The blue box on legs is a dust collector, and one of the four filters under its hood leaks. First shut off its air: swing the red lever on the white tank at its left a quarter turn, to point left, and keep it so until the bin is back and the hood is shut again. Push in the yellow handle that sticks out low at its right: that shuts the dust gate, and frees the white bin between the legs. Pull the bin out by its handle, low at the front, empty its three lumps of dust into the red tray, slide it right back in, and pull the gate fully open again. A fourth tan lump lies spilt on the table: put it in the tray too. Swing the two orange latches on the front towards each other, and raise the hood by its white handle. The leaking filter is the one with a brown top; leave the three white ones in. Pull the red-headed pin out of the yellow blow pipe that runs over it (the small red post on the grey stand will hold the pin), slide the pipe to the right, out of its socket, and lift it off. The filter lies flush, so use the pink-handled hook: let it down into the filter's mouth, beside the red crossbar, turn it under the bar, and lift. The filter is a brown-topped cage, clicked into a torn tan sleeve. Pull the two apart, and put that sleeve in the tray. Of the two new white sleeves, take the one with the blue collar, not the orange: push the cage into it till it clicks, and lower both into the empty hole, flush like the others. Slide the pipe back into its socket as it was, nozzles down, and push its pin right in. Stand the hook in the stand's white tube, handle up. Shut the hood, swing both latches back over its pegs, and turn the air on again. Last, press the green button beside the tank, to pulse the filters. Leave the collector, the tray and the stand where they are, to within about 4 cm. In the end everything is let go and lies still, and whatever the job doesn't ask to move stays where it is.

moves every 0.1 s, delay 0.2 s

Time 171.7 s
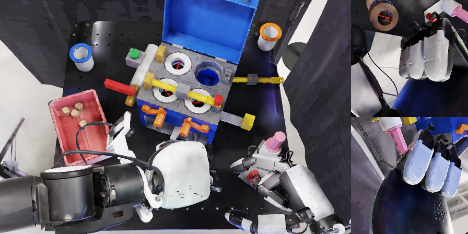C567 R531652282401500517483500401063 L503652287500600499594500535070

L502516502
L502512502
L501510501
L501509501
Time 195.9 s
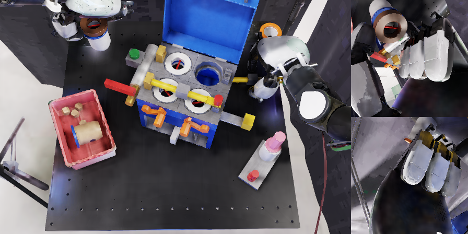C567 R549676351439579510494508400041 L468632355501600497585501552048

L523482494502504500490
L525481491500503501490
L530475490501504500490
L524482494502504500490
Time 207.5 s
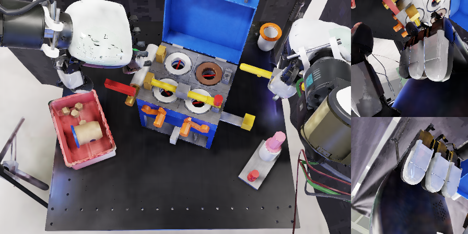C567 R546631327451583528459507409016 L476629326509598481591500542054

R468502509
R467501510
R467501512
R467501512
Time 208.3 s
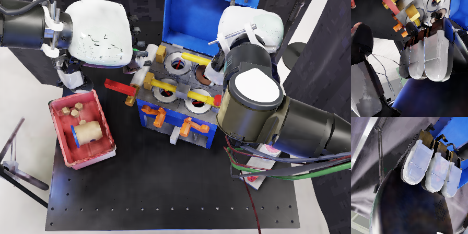C567 R522632334450582527461507408016 L476629326509598481591500542054

R493504505
R496505504
R499506504
R500508504
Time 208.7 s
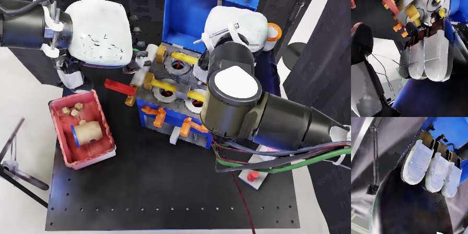C567 R519634336451583527462507408016 L476629326509598481591500542054

R500507504500500499490
R499507504
R499506503
R500503502
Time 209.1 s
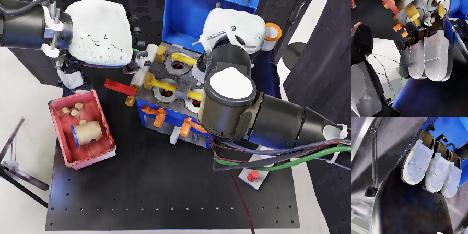C567 R519637337451583527461508408016 L476629326509598481591500542054

R501501502
hold
hold
hold
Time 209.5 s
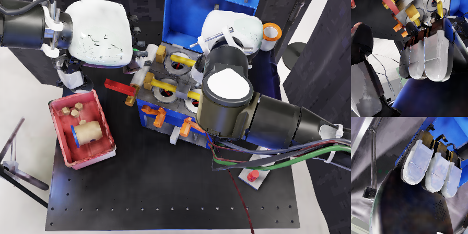C567 R518638337452583527461508408016 L476629326509598481591500542054

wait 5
R497500500499499500490
R495500501499497500490
R495501501499497500490
R494500500500497500490
R497500500
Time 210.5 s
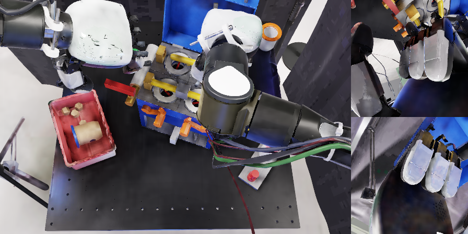C567 R518639338451583526463507407016 L476629326509598481591500542054

R498501499
R498501500
R497500501
R494499501
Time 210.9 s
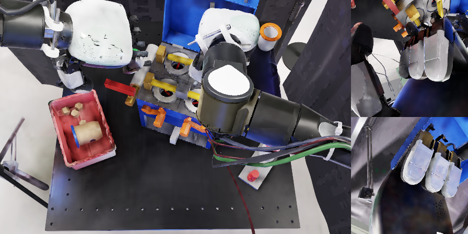C567 R517639338451583525465507407016 L476629326509598481591500542054

R492499502500500501490
R493499501
R495500501
R497502500501500502490
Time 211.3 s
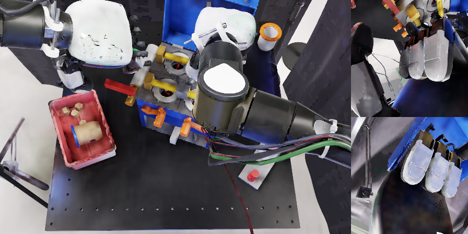C567 R515639339450583525465507407016 L476629326509598481591500542054

R497503500501500503490
R498503500501499503490
R498503499501499503490
R497502499502500503490
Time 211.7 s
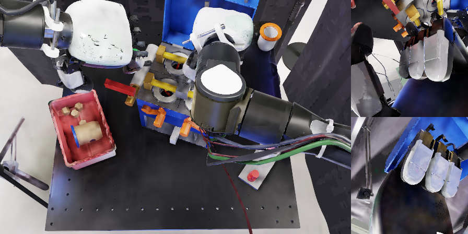C567 R514639339448582526464507407016 L476629326509598481591500542054

R496502501501500503490
R495503502501499502490
R494502502
R493501502
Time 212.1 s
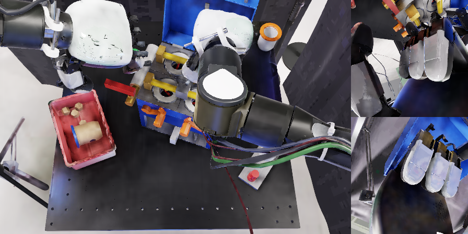C567 R513640340445579528464507407016 L476629326509598481591500542054

R494501501
R500500500500500500490
hold
R500500499
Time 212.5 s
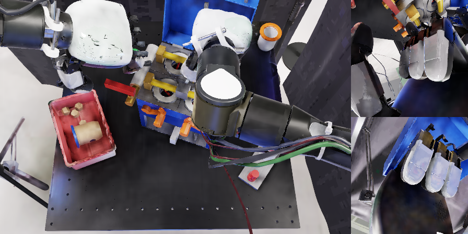C567 R513640340446579528463508407016 L476629326509598481591500542054

hold
R498500499500500500528 L500500500500500500479
R498500500500500500528 L500500500500500500479
R499500500500500500522 L500500500500500500485
R500500499500500500513 L500500500500500500495
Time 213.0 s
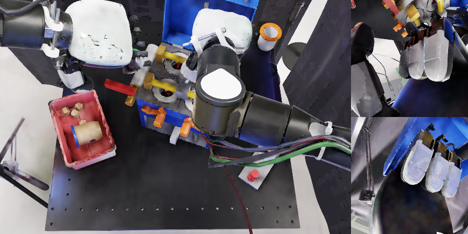C567 R513640340446579528463508407021 L476629326509598481591500542047

R500500499500500500509
R500500500500500500507
R500500500500500500506
R500500500500500500505
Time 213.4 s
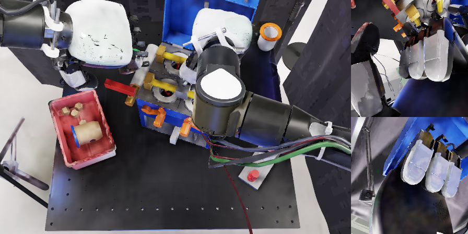C567 R513640340445579528463508407033 L476629326509598481591500542038

R500500500500500500505
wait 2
R501487499
R502474499
R505472494500498500500 L514501494502504500500
R513480489499496499500 L527502487504508500500
